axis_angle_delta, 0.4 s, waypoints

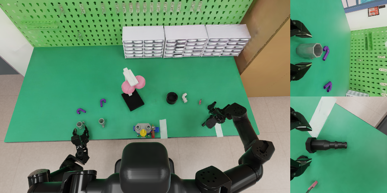R 464 -494 52, 22 -3 -98, 78 60 15, 67. L 384 447 42, 92 30 -26, 31 -95 -1, 60. Camera 28 -7 1248, 45 0 -89, 0 -100 0

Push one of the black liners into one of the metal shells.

right position: 0.5 0.1 -2.0; rotation: 0.93 -0.35 -0.06 0.2; gripper: 6.8
left position: 2.0 0.6 -0.6; rotation: -0.27 -0.51 0.82 0.5; gripper: 6.1
